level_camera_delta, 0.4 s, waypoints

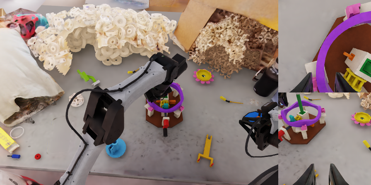R 357 556 318, -50 41 76, 84 0 55, 19. L 54 630 480, -17 94 30, 88 0 48, 29. Camera 752, 0 78 62, 100 0 0

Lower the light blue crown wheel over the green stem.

R500500500500500500499 L452440460498525493524
